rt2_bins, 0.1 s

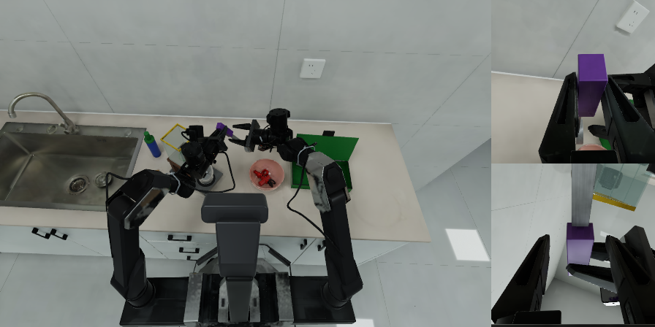R 471 22 267, 32 91 -25, -92 24 -30, 43. L 466 62 295, 91 -41 1, -36 -80 49, 18. Camera -95 -14 981, 52 -1 -85, 0 -100 1

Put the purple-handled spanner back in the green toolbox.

0 129 130 127 128 128 128 155 128 128 128 128 128 128 255
